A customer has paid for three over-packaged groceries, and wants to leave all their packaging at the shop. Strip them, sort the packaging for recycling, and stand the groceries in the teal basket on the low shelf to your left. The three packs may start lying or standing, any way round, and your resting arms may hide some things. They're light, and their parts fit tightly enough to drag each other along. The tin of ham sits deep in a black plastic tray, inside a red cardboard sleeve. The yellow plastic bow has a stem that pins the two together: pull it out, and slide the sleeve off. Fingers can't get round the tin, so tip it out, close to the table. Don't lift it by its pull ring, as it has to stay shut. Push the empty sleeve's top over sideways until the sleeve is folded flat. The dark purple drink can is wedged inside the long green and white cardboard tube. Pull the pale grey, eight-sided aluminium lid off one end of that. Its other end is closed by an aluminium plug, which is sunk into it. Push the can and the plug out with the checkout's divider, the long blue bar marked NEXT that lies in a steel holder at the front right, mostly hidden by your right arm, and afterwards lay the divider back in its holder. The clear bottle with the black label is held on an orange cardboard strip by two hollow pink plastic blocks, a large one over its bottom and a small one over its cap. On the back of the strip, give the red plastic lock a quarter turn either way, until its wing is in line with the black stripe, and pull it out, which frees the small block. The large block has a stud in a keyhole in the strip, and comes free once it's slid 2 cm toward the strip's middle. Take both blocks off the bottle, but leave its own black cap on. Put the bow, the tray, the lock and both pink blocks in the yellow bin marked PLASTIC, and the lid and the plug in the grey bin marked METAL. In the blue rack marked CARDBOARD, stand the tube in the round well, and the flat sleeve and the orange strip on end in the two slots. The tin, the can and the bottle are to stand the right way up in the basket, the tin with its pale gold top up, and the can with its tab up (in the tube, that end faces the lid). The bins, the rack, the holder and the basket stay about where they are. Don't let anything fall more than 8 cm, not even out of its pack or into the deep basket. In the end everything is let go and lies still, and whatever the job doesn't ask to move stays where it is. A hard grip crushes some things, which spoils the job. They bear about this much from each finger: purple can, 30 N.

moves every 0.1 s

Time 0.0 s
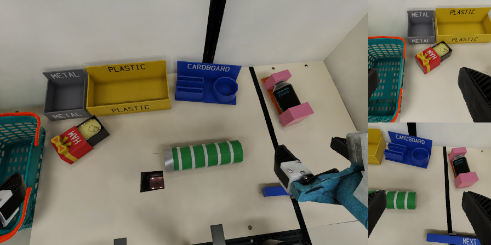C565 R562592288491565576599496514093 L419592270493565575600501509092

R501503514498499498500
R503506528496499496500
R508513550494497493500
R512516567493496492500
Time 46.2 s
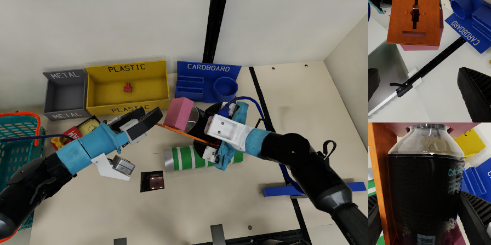C565 R516631313441565547535468588075 L486607311576516564448574543091

R502493503509499499490 L524518472504514510500
R502493504506500500490 L515511484502508505500
R502495503504501500490 L508505491501505503500
R502497503 L504503496
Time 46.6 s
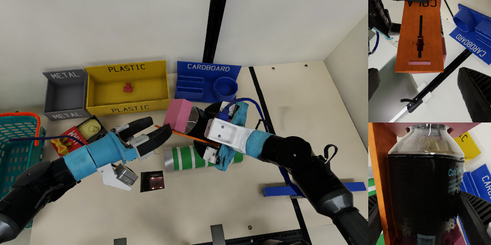C565 R516630313440563550533463587075 L491610306580519557448570549091

R503497503 L503502497
R502497502 L502501498
R502497502 L502501499
R502497502 L502501499
R502497502 L502501499
R502497502 L502501499
R502497502 L502501499
R502498502 L502501499
R502498502 L502501499
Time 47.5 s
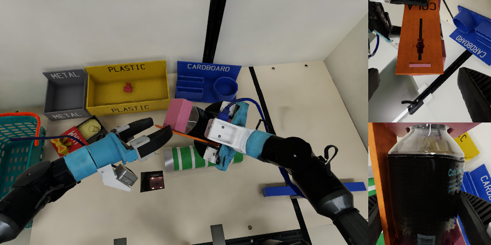C565 R517630314441563550533462586075 L491611306580519556448569550091

R502498502 L502500499
R502498502
R502498501
R501498501
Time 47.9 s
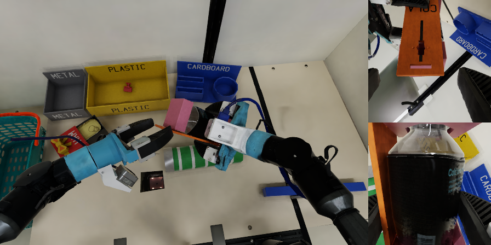C565 R517630314441563551533462586075 L491611306581520556448569550091

R501498501
R501498501
R501498502
R501499502
R501498501
R501498501
R501499502
R502499502
R502498502
R501498501 L508502506500499499500
R501499501 L515504511
R501499501 L520505516501499498500
R502499502 L521505520
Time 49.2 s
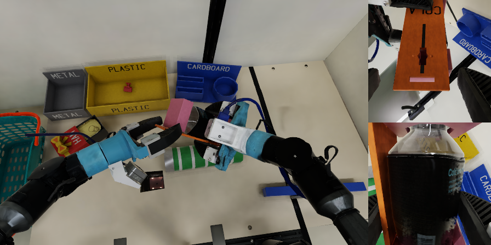C565 R517630314441563551533461586075 L497612308582518555450570551091

R502499502 L519504519
R502499501 L517503517
R501499501 L509501512
R501499501 L502500507
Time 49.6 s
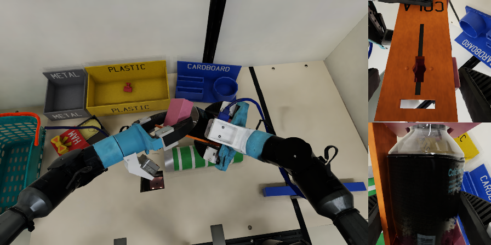C565 R517630314441563551533462586075 L503613312582518555450570551091

R501498502 L498500504500498500460
R502498502 L498500503500498500460
R502498502 L498500503500498500460
R501499502 L500498500501499499460
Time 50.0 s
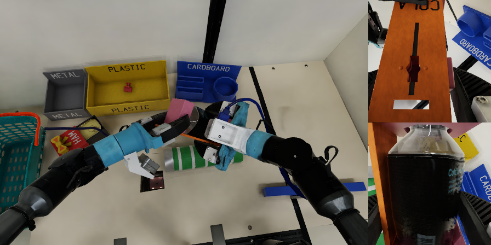C565 R517630314441562551533461586075 L502614313581518556449570550066

L500498500501499499460
R501499501 L500498500501500500460
L493493499
L485488500
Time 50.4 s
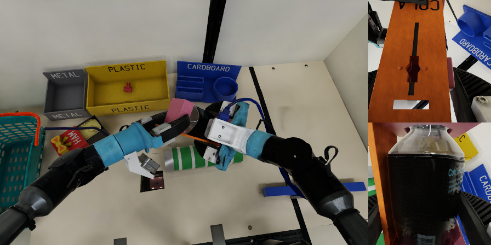C565 R516630314441562551533461586075 L502614313581519556449571549066

R501499501 L479482500
R502499502 L475476501
R503499502 L474473503
R503499502 L474472504
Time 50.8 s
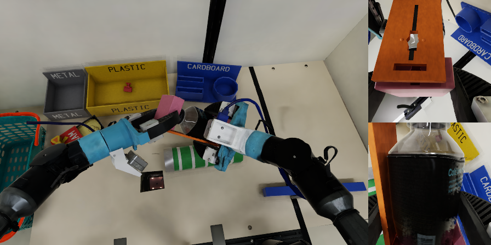C565 R516630313440562551533461586075 L495610314581520555449571549066

R503499502 L476473504
R502500502 L479473502
R502500502 L487478499
R502500502 L494483498
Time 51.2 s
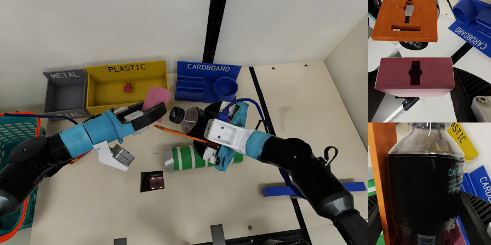C565 R516630313440562551533461586075 L489605316580520556449571548066

R502500502 L498487497
R502500502 L499488498
R502500502 L498488498
R502500502 L498488498
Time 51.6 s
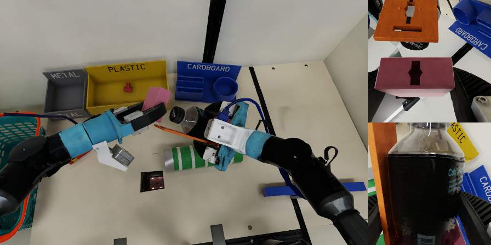C565 R516630313440562551533461586075 L489605316580520556449571548066

R502500502 L498488498
L499488498
L498488498
L499490499
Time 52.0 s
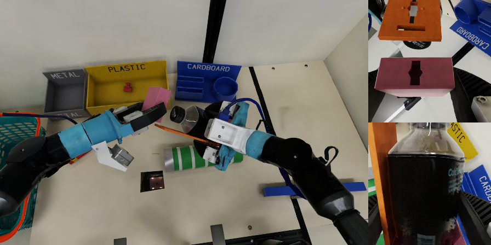C565 R516630314441562551534461586075 L489604315581519556449571549066

L499491499
L499492499
L499492499
L499492499
L498492499
L498492500
L499493500
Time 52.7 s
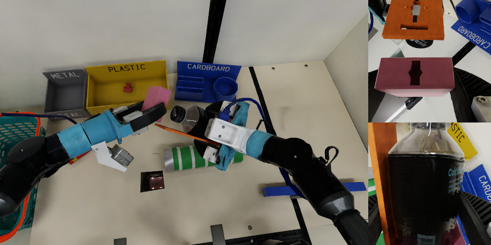C565 R517630314441562551534461586075 L489603315581519556449571550066

L499494500
L499495500
L499495500
L499495500
L499495500
L499495500
L499496500
L499496500
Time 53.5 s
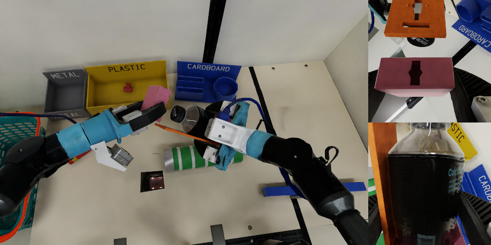C565 R517629314441562551534461586075 L489603315581518556450570550066

L500498500
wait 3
L496496512496495496490
L492494523492490493490
L486493540485483487490
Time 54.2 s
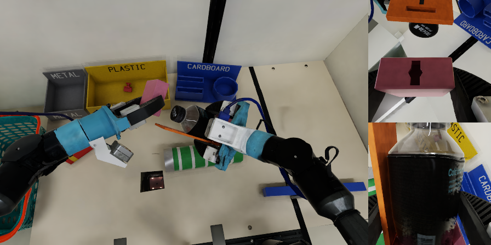C565 R517629314441562551534461586075 L488599319579516560451575545066

L480497552480478483490
L477501557477476479490
L476503556477475477490
L477504552477476475490
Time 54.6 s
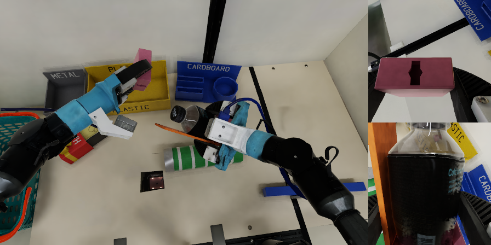C565 R517629314441562551534461586075 L480597336564514576462592514066

L477504549477477474490
L476506545478477474490
L475508543479477473490
L474512539479477473490
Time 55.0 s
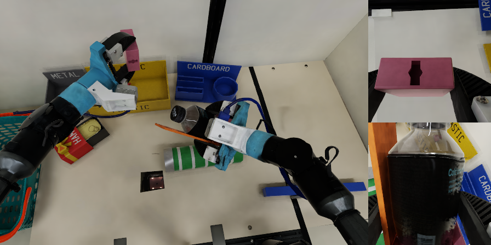C565 R517629314441562551534461586075 L473597350549516586487599489066

L473515536480476473490
L478513531482479473490
L484511528484482472490
L477519524482478473490
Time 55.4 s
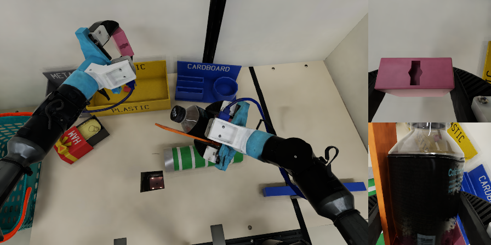C565 R517629314441562551534461586075 L463600362529521593527592470066

L467529522479473475490
L466533518479472475490
L469532515482472474490
L476528512485474474490
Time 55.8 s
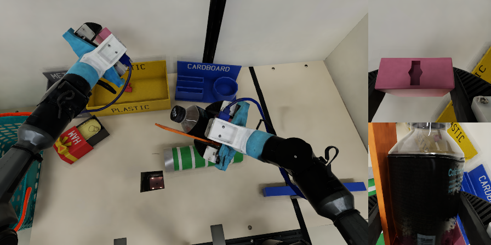C565 R517629314441562551534461586075 L452608368508536593563571467066

L480525510487476473490
L484526508487476472490
L485528507487476471490
L487533505487476472490
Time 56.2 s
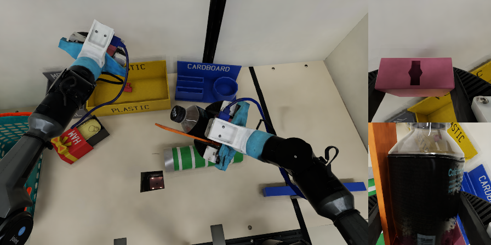C565 R517629314441562551534461586075 L446615370496547588589542481066

L488537504487476472490
L488545503487476474490
L487551502486476476490
L488555501488481482490
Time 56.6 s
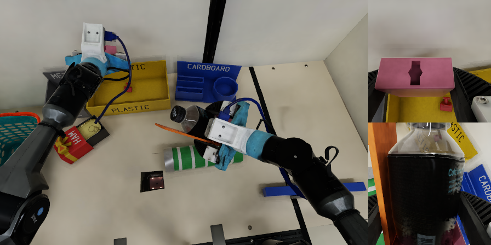C565 R517629314441562551534461586075 L444628371490561579599512503066

L490555500491486489490
L492552500495492495490
L495550500497497499490
L497548502
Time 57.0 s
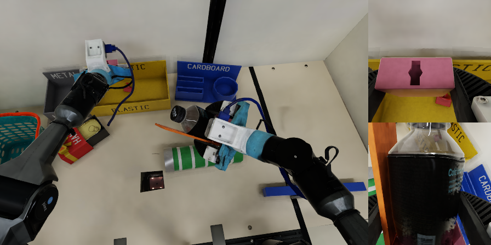C565 R517629314441562551534461586075 L442643370488566574599503513066

L498547502
L498541502
L498535501500501503490
L498522501500501503490
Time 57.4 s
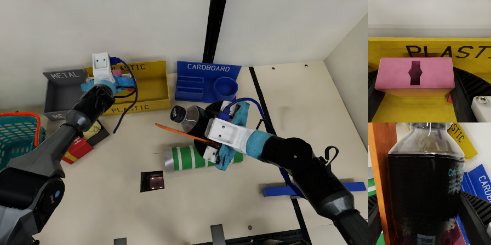C565 R517629314441562551534461586075 L442656371488566574599503514066

L498513500499501503490
L498507500499501503490
L499504500499501503490
L498504500499501503490
L498504500499501503490
L497504500499501503490
L497504499
L498504499
L498504499
L498504499
L497504499499501503490
L498504499499501503490
L498504499
L497504500
L497504500
L497504499
L498504499
L498503500
L498503500
L498503499
L498503499
L498503500
L497503500
L497503500
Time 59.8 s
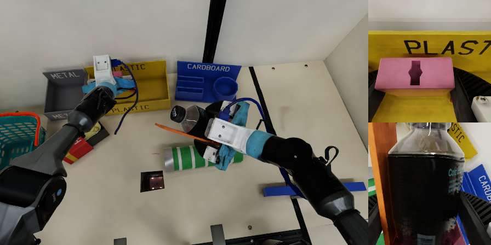C565 R517629314441562551534461586075 L442658371488566574599503514066

L497503500499501502518
L498503499499501502518
L499503499500501502515
L499504499
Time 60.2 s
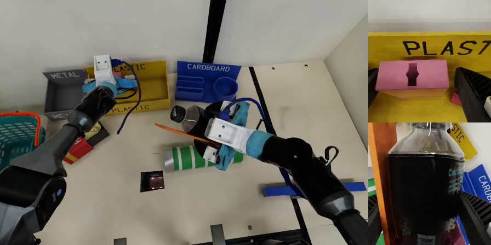C565 R517629314441562551534461586075 L442658371488566574599504513083

L498504499
L497505498
L498506497
L500496487
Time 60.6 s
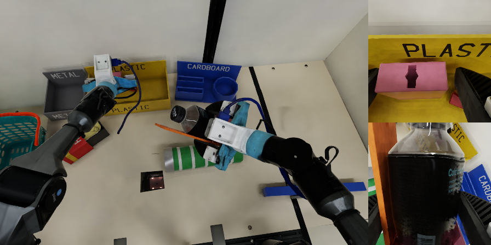C565 R517629314441562551534461586075 L442657371488566575599503513083

L501487476
L502479469
L505474467
R509502507501504497490 L509479473499503503500
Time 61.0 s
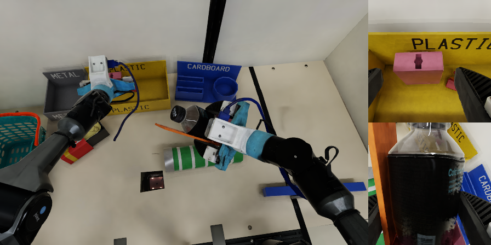C565 R517630314441562552534461586075 L443649363489565575599503512083

R519504514503508495490 L510486480499505504500
R537503527508515491490 L524486485502515506500
R551501538513520487490 L537484487505524508500
R556493542518521486490 L553475489511531508500
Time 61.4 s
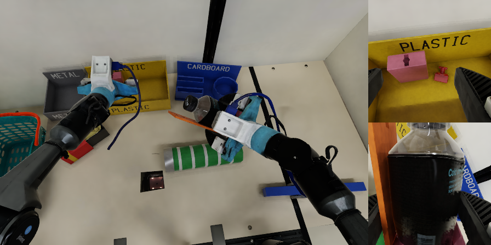C565 R528629323457561566541448575075 L451641359499561579600507496083

R555484541521520486490 L562469490515535508500
R551464541529517486490 L567462487519536506494
R549447542535516486490 L569457484522536505494
R537449532533508483490 L562459477523533506494
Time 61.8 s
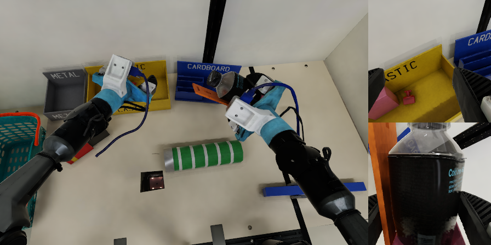C565 R544618338480542588542422547075 L472627357530544585590516460077

R526456521529502480490 L555462473524529507500
R512459511527497477490 L547465469524525507500
R506457507528495475490 L544466467523523506500
R500452504529494474490 L540466463523522506495
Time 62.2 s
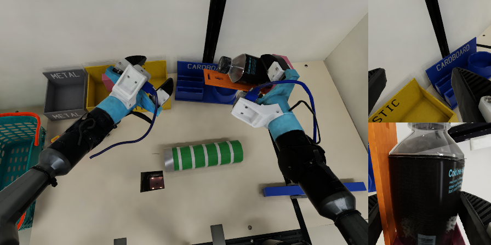C565 R550605343486518597519404521075 L487614348553523582575534443074

R495448500530493473490 L538466460524521506495
R486450494530492472490 L535466457525520506500
R481453489530491472490 L533467454526519506500
R475457484530490473490 L530467452527518505500
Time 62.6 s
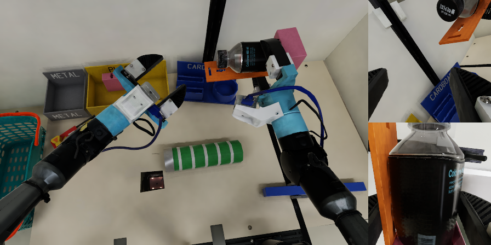C565 R546589343479493597488401490075 L498600335569503572560554441071

R472460479529489474490 L527468451527516504500
R470467477526489477490 L522474458523513503500
R471474476523489480490 L518480466519510502500
R475482478518490485490 L514489478512506501500
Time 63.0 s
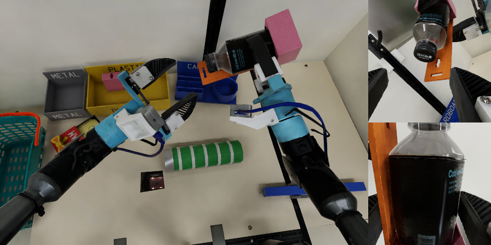C565 R538579337463475589467414462075 L504589323578487561551570450071

R480487481514492489490 L511496486507504502500
R488494487508495494490 L507502493503502501500
R494498492504497498490 L504504496
R498500495 L503505497
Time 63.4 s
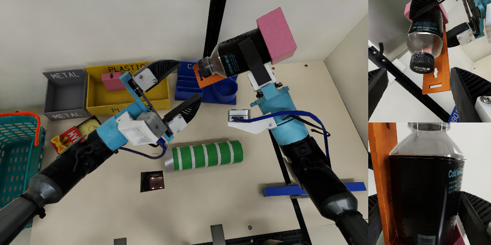C565 R534576334457470585463420453075 L506587321580484558550573453071

R498500496 L503506498
R498500496 L502507498
R498500496 L502507498
R498500496 L502507498
R498500496 L502507498
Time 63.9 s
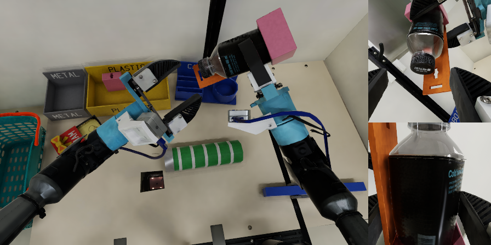C565 R534576334457470585463420453075 L506587321580484558550573453071

R499499496 L502507498
R499499497 L502506499
R499499498 L502504499
R500498499 L501503500
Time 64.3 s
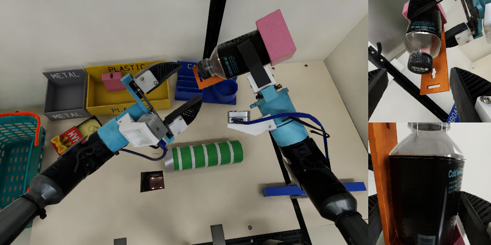C565 R533577334456470584463420452075 L507588321580484558549573452071

R500498499 L501502500
R500498499 L500502501
R500498499 L500502501
R500498499 L500502501
R500498499 L500502501
R500498499 L500502501
L501502501
L501502500
L500502501
L500502501
L500502500
L500502500
L501502501
L508499506
L515497512499500501500
L514497511
L513499513
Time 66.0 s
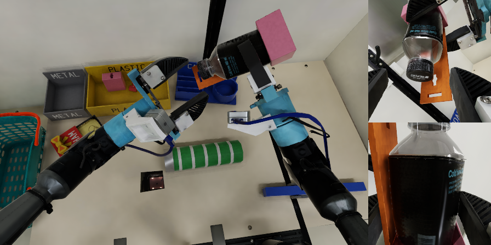C565 R533576334456469584464420452075 L510586323580484557549573452071

L513501513
L514502513
L512502511
L508502509
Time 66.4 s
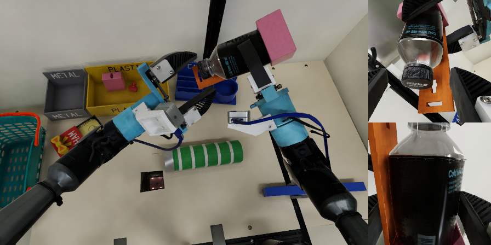C565 R533576333456469584463420452075 L514586325581484557548573452071

L507502508
L507502509
L508502509499499501500
L508502509
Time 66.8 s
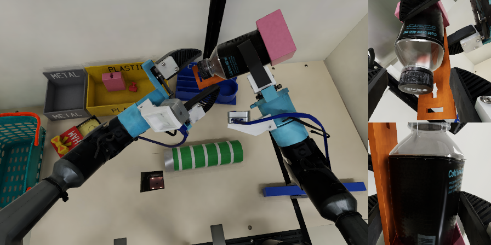C565 R533576333456469584463420452075 L517586327581485557548574452071

L506501508
L504502506
L502502504
L502503503498500501460
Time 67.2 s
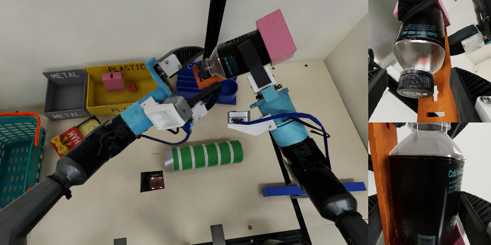C565 R533576333456469584463420452075 L518585328580485557548574452064

L501503503498500501460
L501503504498499501460
L502504503499499501461
L502504503499499501461
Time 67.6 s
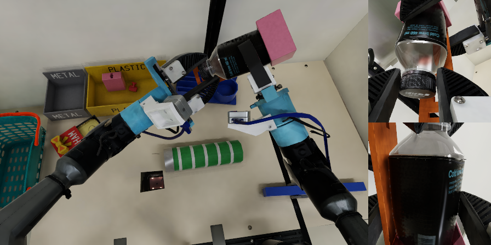C565 R534576334456469584463420452075 L517585328580485557548573452039

L501504503499499501462
L501504503
L502504503
L502504503
L501504503
L501504503
L502504503
L502504503
L501504503
L501504503
L501504503
L502504503
L502504503
L501504502
L501504502
L501504502
L501504502
L501504502
L501504502
L501504502
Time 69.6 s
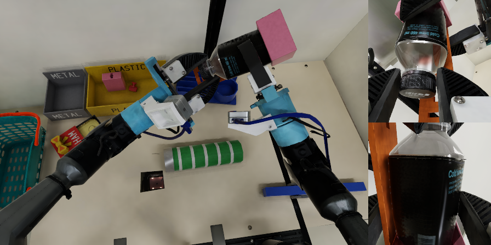C565 R534576334456469584463420452075 L518585328580485558549573452039

L501504502
L501503502
L501504502
L501503502
L500503502
L500503502
R500500500500500500518 L500503502
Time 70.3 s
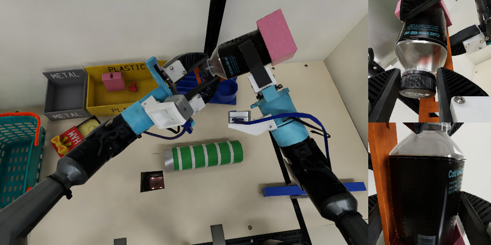C565 R534576334456469585463420452076 L518585328580485558549573452039

R500500500500500500518 L500503502
R500500500500500500514 L500503502
hold
hold
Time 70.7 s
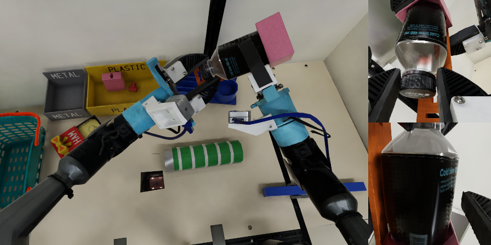C565 R534576334456469584463420452091 L518586329580486558548573452039

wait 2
R500501500 L493494511
R500502500 L488489521
R500502500 L482486530
R500502500 L478485536
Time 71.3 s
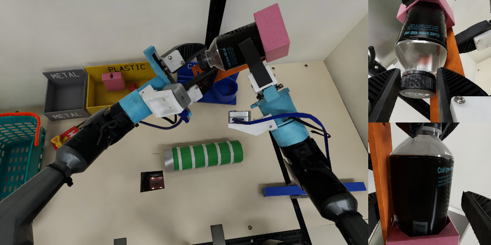C565 R534576333456469584464420452091 L516584335581486557547574452039

R496503497498498499500 L478482528494500492490
R493504495496495499500 L482478516490501486490
R491508494493493498500 L486468499484504476490
R490513495491492497500 L490457486482506468490
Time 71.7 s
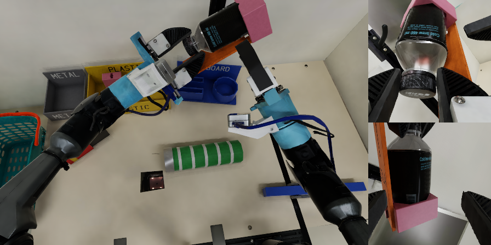C565 R531574330450469581467420449091 L509583343578486561556560443039

R492519498489494496500 L489452480480507463490
R494522500488495496500 L489450476480508461490
R495523501487496496495 L489457476479508461490
R496523501487496496495 L489465477478508462490
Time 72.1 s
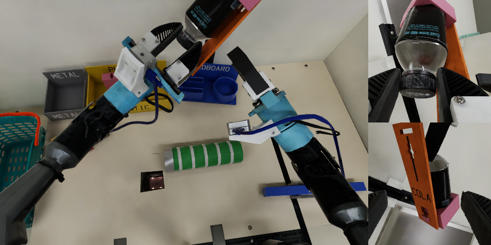C565 R527577328443476579469418453090 L507576340573476564569524431039

R496522500487496496495 L490479480476508463490
R496521499488497496500 L490488482476507465490
R497520499488497496500 L491497483475507466490
R498519499488497496500 L492503483474506467490
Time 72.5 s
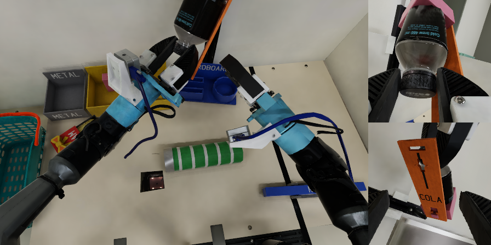C565 R524580325436486575470414459086 L504580337565475572565470430039

R498518499488498496500 L493507481474506468490
R498518499488498495500 L494509478474505468490
R499519499488499495500 L496511475475505469490
R500519500488499495500 L498513473475505469490
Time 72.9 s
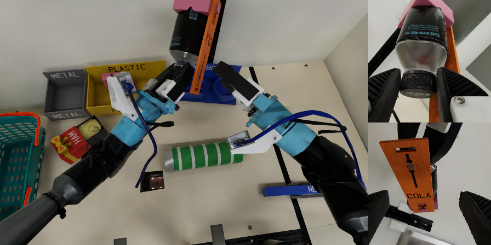C565 R521583322430495572469412464086 L504592331560483578547429448039

R501520503488500495500 L499511473478504472490
R501521506489501495500 L500507473482504475490
R502520508491503497500 L499498477488503480490
R503520510492503498500 L499491480493502483490
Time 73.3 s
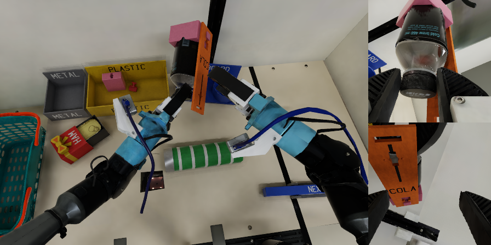C565 R519586321428503569467410470086 L504603324559493580529409471039

R504517511493504498500 L498482486500501488490
R505515510494504498500 L498477490504500492490
R505514510495504498500 L497474493507500494490
R506513510496504499500 L497473494507500495490
